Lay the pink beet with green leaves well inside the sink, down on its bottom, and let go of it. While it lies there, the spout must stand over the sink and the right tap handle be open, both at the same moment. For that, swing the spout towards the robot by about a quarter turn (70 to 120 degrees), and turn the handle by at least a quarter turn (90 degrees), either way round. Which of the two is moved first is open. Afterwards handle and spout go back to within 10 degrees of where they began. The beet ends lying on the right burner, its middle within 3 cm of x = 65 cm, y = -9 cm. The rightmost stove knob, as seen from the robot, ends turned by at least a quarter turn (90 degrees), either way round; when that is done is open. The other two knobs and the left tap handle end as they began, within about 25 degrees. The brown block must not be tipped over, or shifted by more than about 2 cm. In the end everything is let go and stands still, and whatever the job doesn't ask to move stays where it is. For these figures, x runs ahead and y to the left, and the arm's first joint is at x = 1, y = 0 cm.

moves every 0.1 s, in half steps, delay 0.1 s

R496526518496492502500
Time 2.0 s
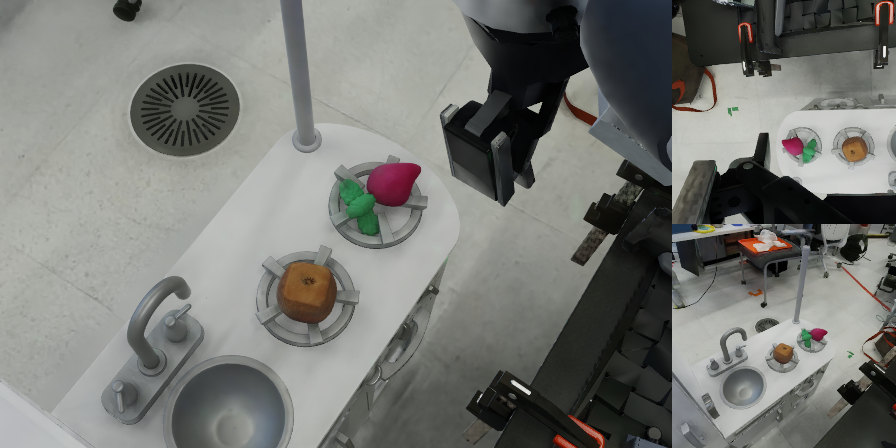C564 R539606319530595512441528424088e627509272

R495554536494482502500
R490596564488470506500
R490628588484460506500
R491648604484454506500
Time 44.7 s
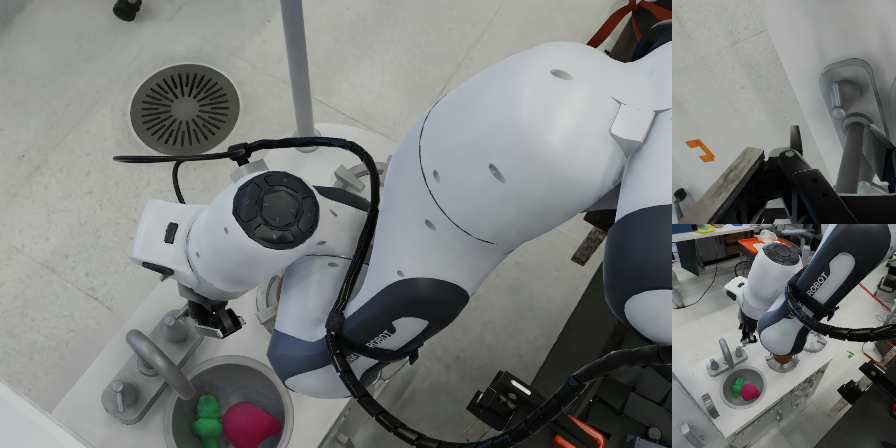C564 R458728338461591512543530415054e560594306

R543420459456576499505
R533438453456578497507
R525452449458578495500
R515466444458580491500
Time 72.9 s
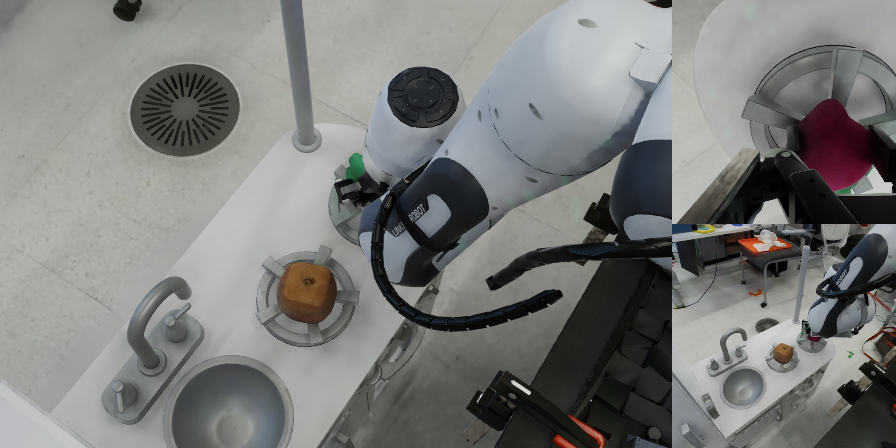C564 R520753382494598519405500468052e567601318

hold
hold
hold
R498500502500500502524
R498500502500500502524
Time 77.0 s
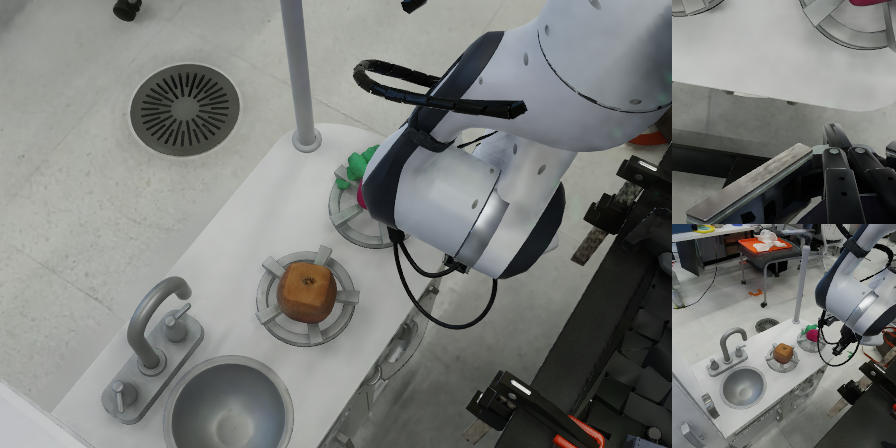C564 R545748360488599507550500586001e575586330

R512510492496524502500e533520533
R510508494498512500500
R506506488
R502504486
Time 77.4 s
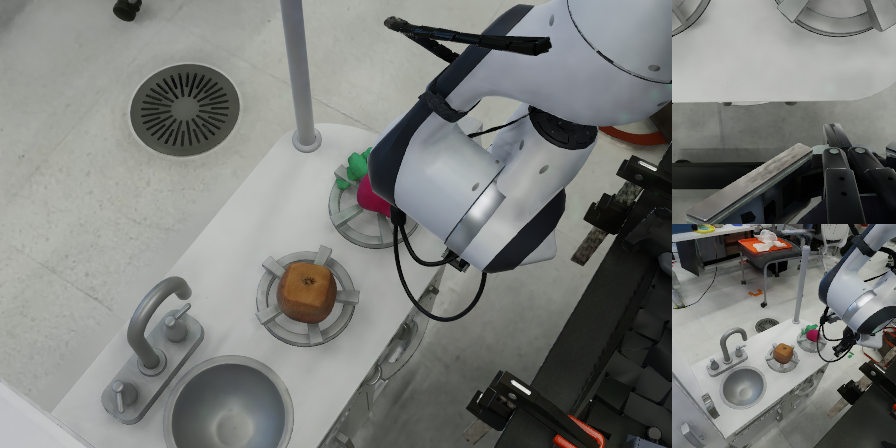C564 R546749361487599507557502582001e580589335

R502504486e492502494
R506504488
R508504490
R510504488
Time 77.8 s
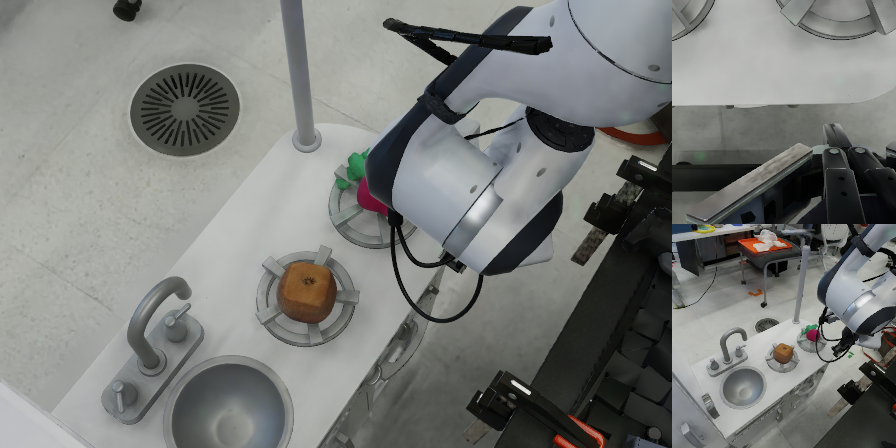C564 R545749361487599507557502582001e580589335

R510502486
R510502488
R510502488
R510502486
R510502486
R510502486
R510502486
R510502486
R510502488
R508500490
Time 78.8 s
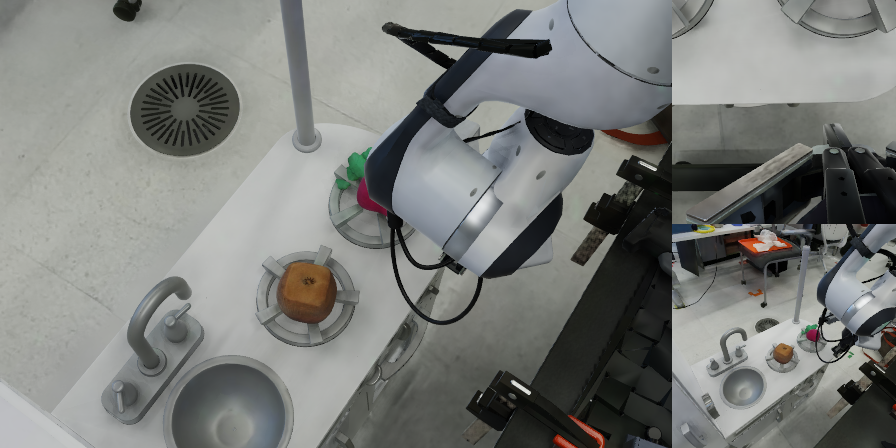C564 R545749360487599507557501582001e580589335

R506498492
R504496494
R504496494
R504496494
R504496494
R504496496
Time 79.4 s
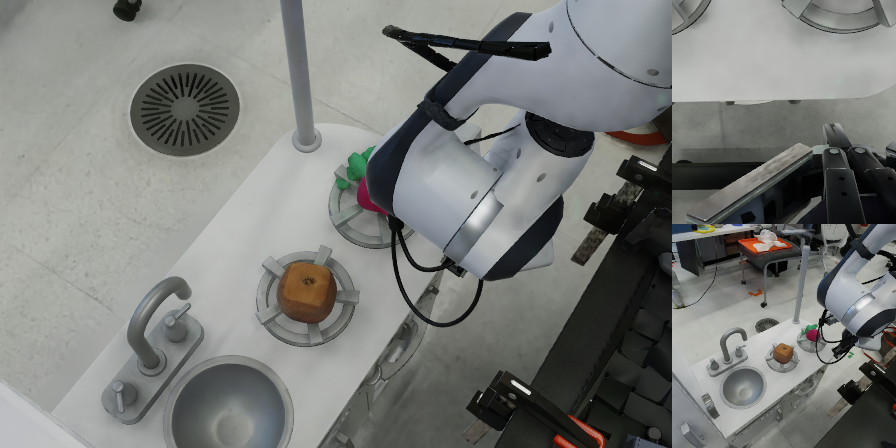C564 R546750360488599507557502582001e580590335

R502496496
R502496498
R500494500
R500494500
R500494500
R500494500
R500494500
R500494500
R500494500
R500494500
R500494500
R498494500
R498496500
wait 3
R498516500
R496536502
R494568504
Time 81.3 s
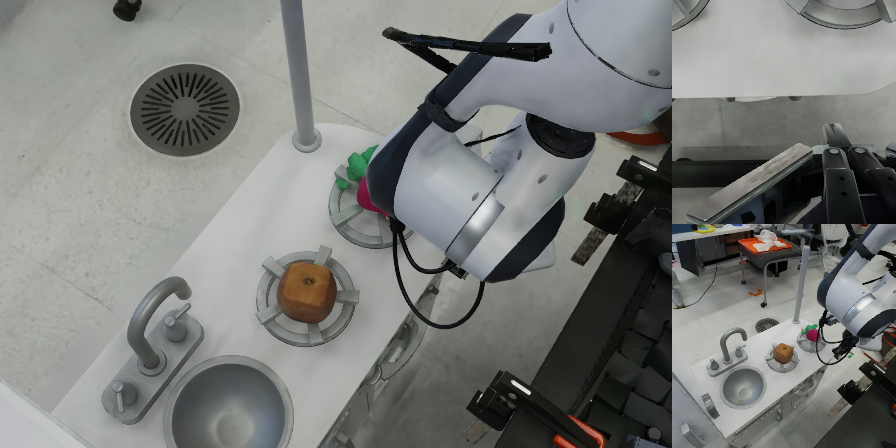C564 R546750359488599507557501582001e579591334

R492598508
R490616512
R488622514
R486610516
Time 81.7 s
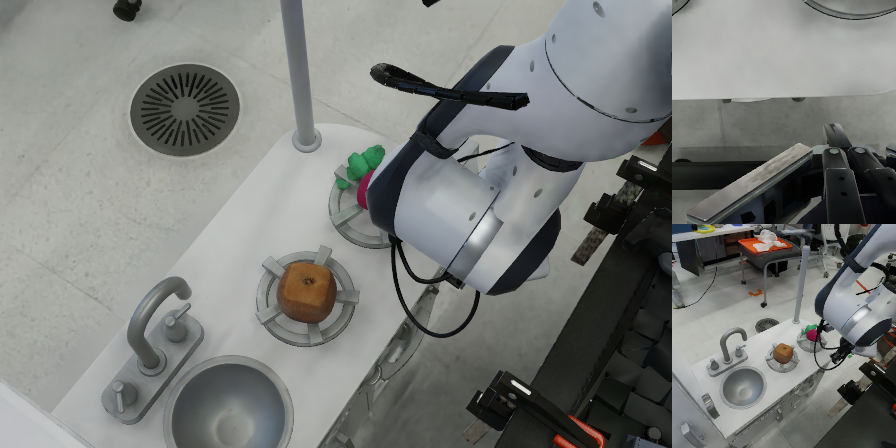C564 R546760358489599505558502582001e576597330

R484596518
R485572520
R485554520
R486536518
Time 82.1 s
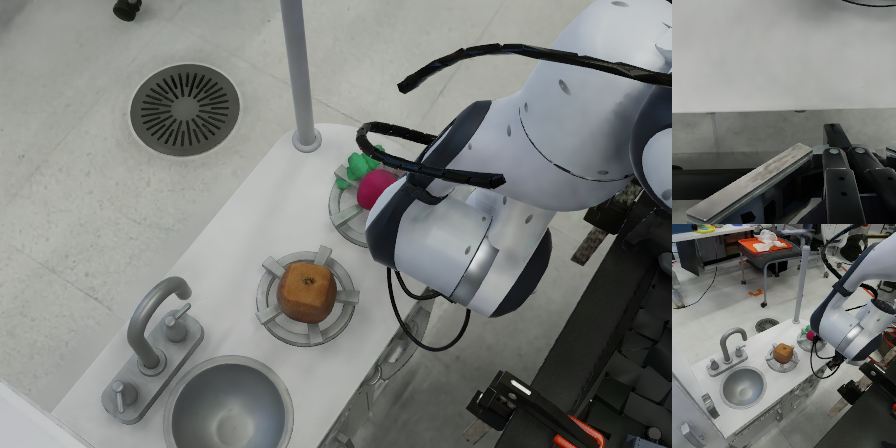C564 R546769359490599506558501582001e573606325

R488526516
R490522512
R492520510
R492522508
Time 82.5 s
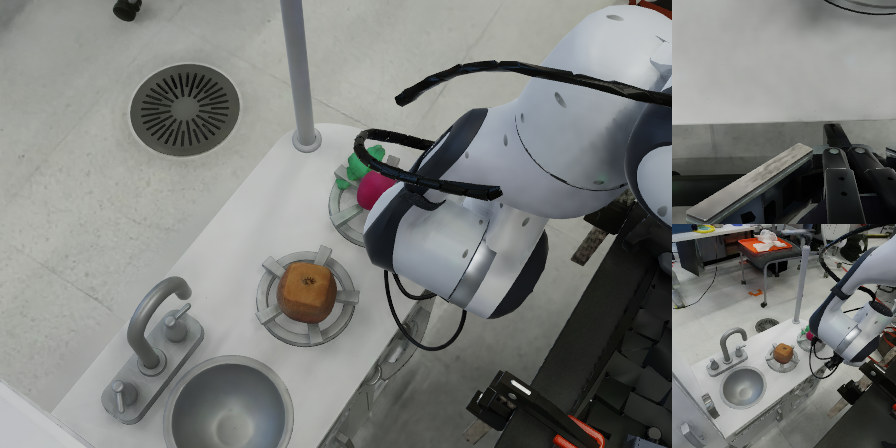C564 R545770360489599507558501582001e573608325

R494522508
R494522508
R494522508
R494522508
R494522508
R494522508
R494522506
R496520506
R496516504
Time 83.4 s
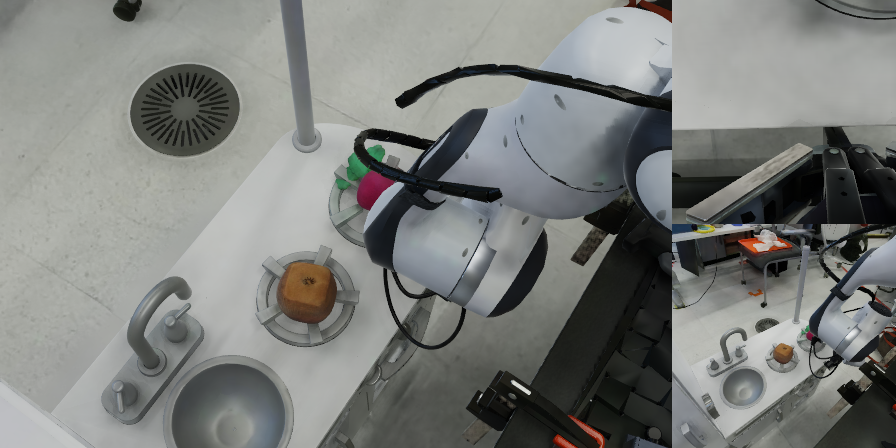C564 R545771360489599507558501582001e573609324

R496514504
R496512506
R496512506
R496512504
R496512504
R496512504
R496512504
R496512504
R496512504
R496512504
R498512504
R500510502
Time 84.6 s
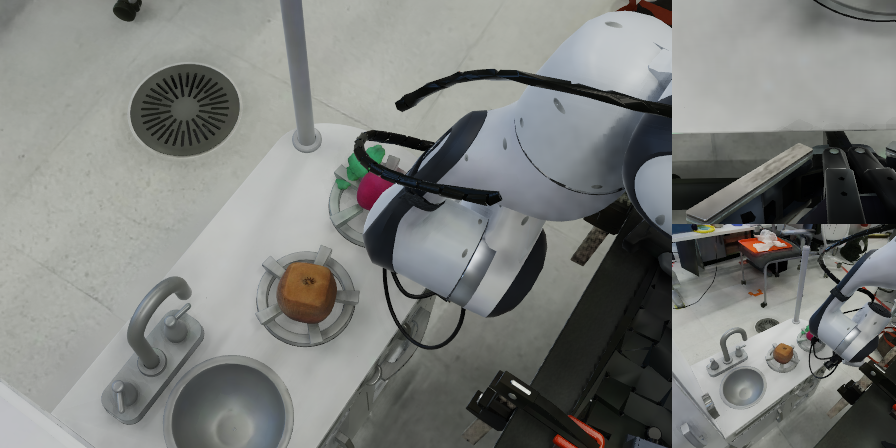C564 R544772360488599507557501582001e573610324

R500506502
hold
hold
hold
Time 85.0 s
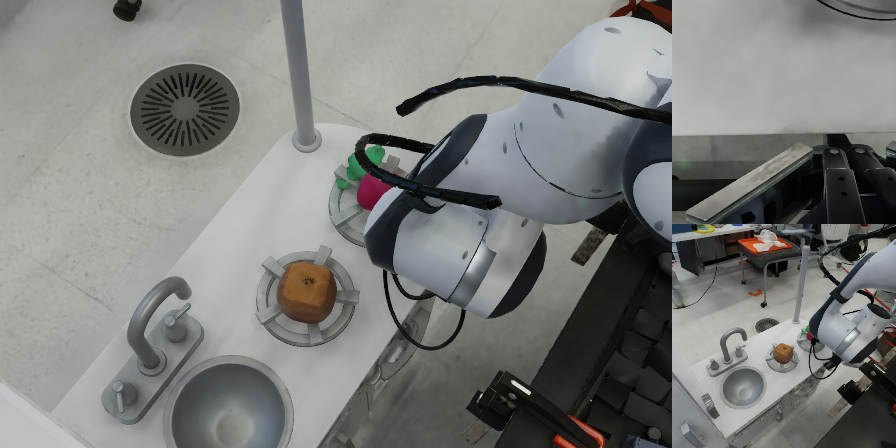C564 R544773361488599507557501582001e573611324

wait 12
R494500492
R490500486
R481500476
R475500469
R471500463
R469500459
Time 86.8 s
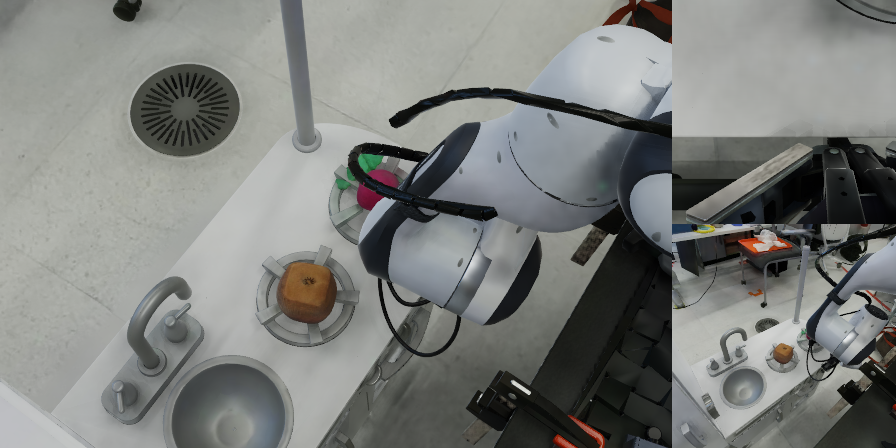C564 R542773357488599506556502583001e571611322

R475498467
R481498474
R488496486
R496496496
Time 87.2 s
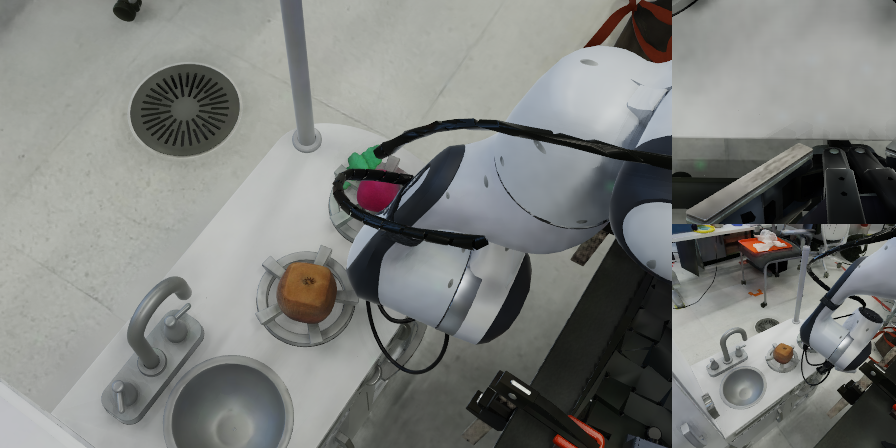C564 R538773353488599505555502583001e570611319

hold
R502496502
R502496502
R502496502
R502496502
R502496502
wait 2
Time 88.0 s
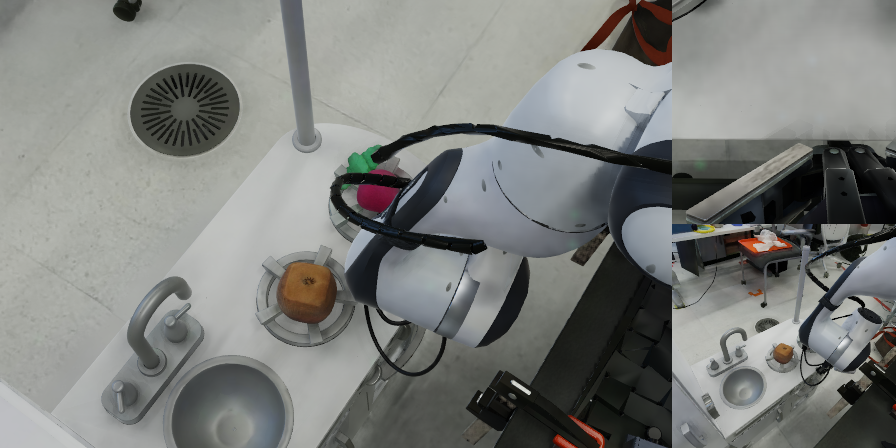C564 R538773353488599507556501583001e569611319

hold
R500506502
R500514502
R500526502
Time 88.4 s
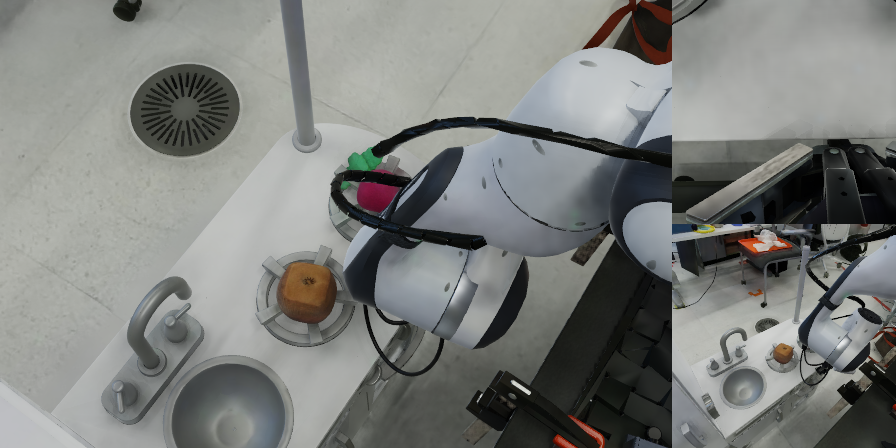C564 R538773353488599507558501582001e570612319

R500536502
R500534502
R500532502
R498522504
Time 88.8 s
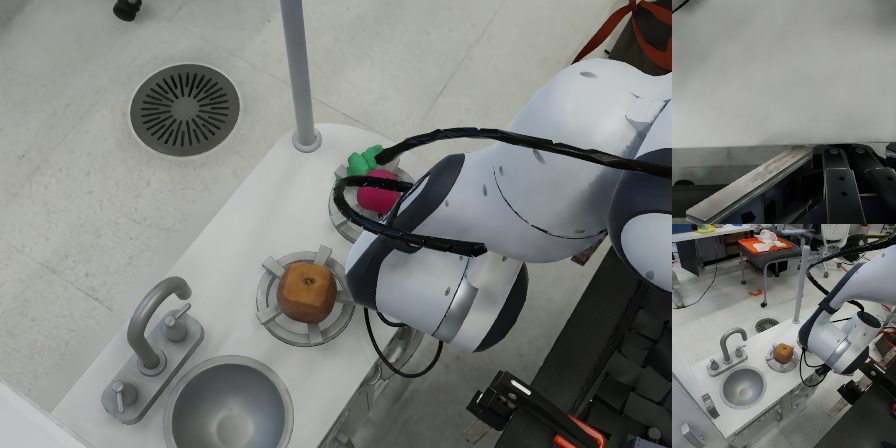C564 R539776353488599507559501581001e570614318

R498516504
R498510504
R498508504500494500500
R498506504500494500500
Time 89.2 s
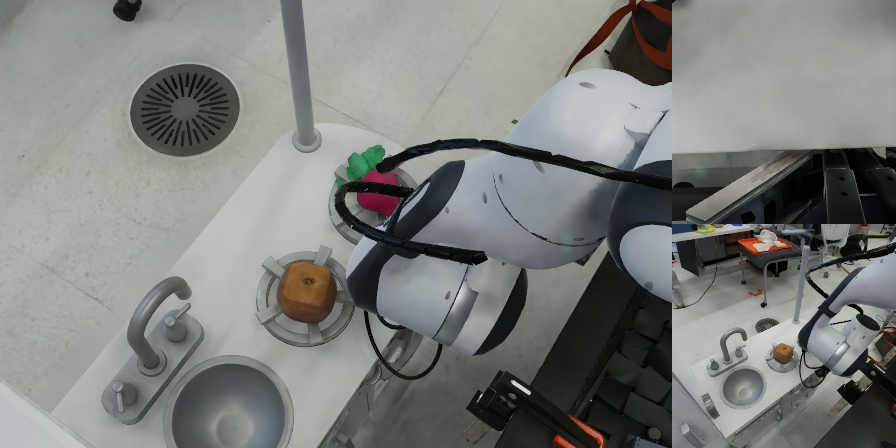C564 R539778353488599507559502581001e571616318

R498506504500494500500
R498506504500494500500
R500506504500494498500
R504492498498494498500
R508480492500494498500
R514444488500494498516
R520408483500494496516
R524366485498492494540e522372571
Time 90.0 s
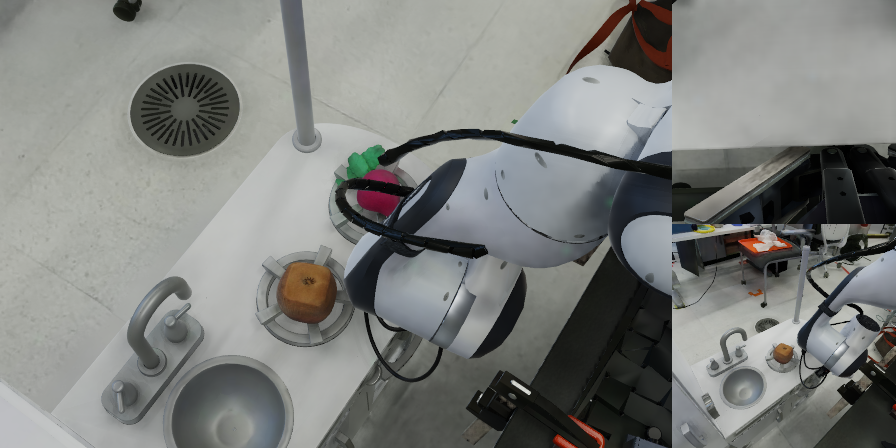C564 R539773352489599510559499581014e572611321

R526334493498490492538
R528316491498486488540
R532306483498484486540e453286453
R531348473498486488540e442322423
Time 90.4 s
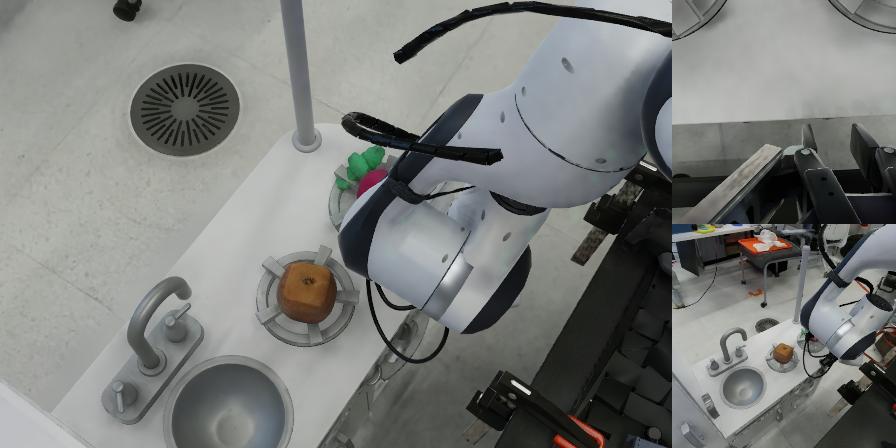C564 R540756355491599511557497582040e571597324

R531388469498492490540e456368431
R529434465496496492539
R529466473494496494530
R530482483494498496521e498468490
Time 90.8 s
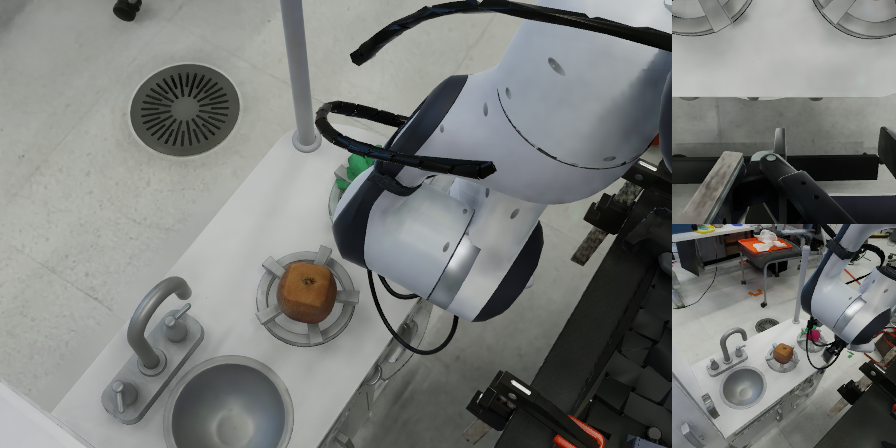C564 R541744353494599511554494584080e566583317

R522484487494500498512e502474498
R514484492
R510482492
R510482492
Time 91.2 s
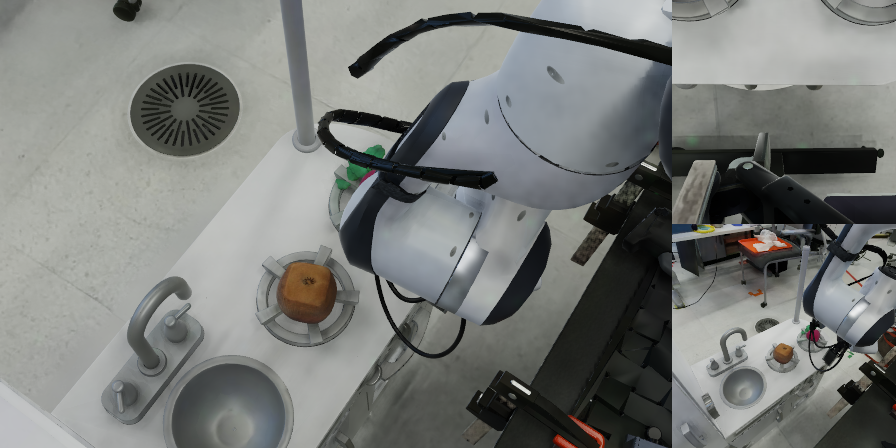C564 R543744352495599511554493584088e565582317

R510482492
R508482492
R508482492
R508482492
R508482492
R508482492
R508482492
R508482492
R506482492
R504486494
R502490496
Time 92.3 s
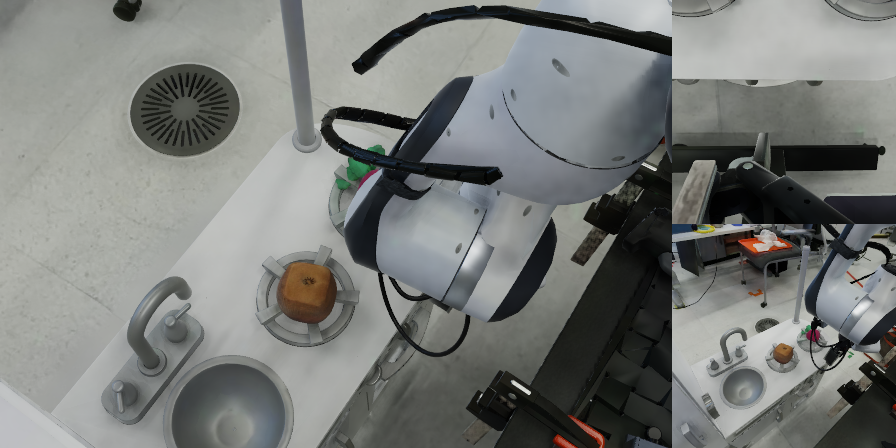C564 R544742352495599510554495584088e566580317

R502496498
hold
hold
hold
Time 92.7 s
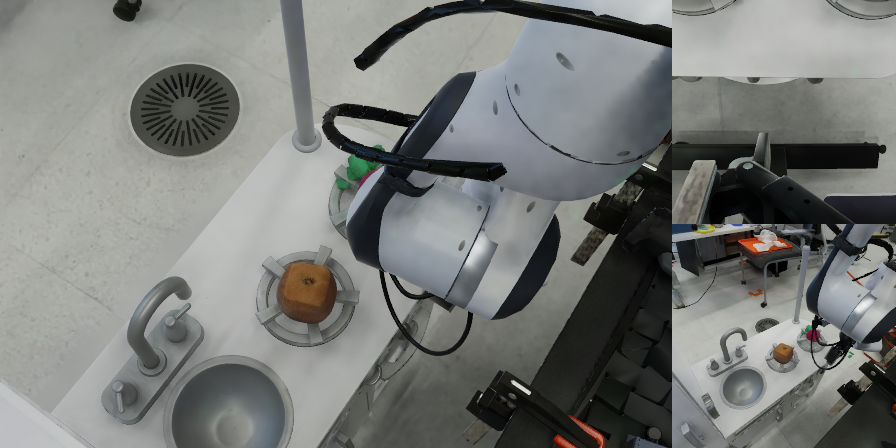C564 R544742351495599509554495584088e566579317

hold
hold
hold
hold
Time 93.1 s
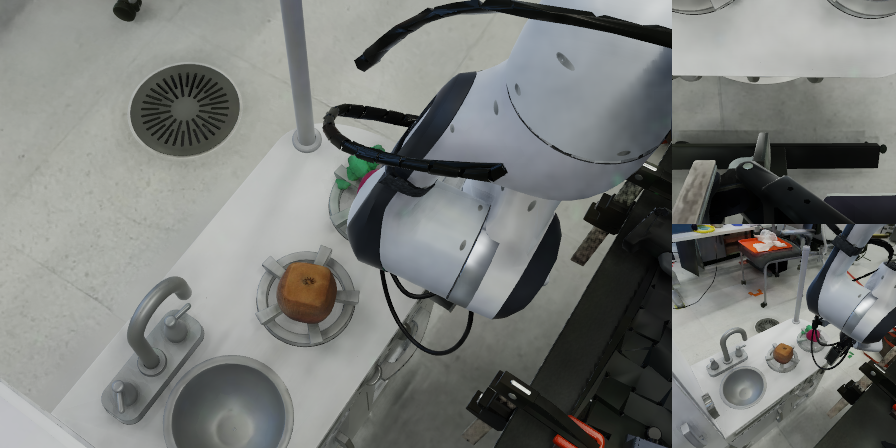C564 R544742352494599509554495584088e566579317

hold
hold
hold
hold
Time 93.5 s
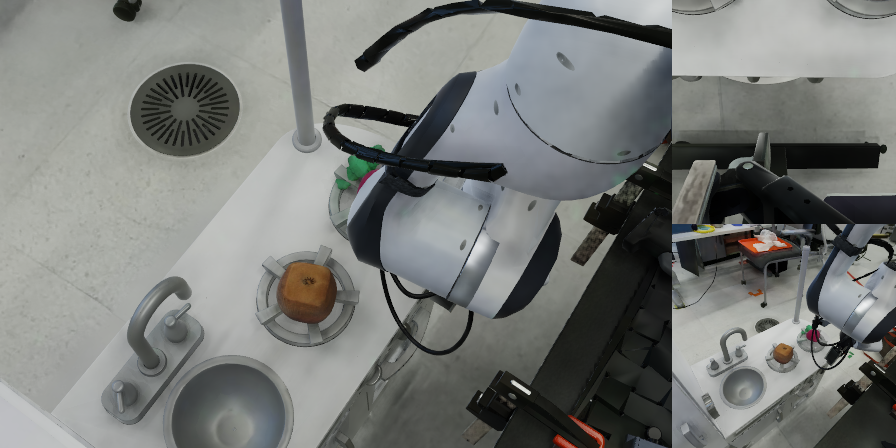C564 R544742352494599509554496584088e566579317

hold
hold
hold
hold
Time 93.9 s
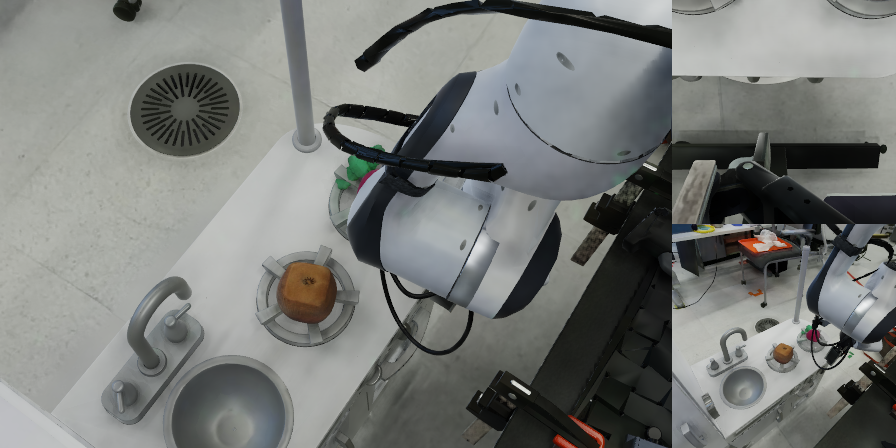C564 R544742352494599509554496584088e566579317

hold
hold
hold
hold
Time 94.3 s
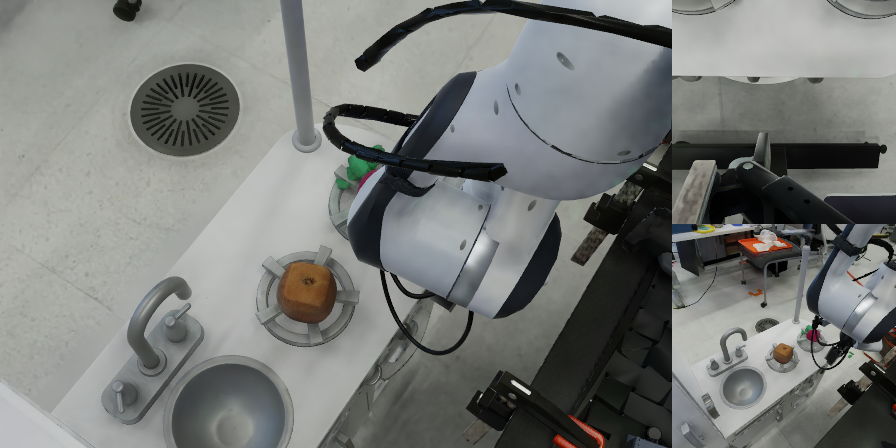C564 R544742352494599509554496584088e566579317

done
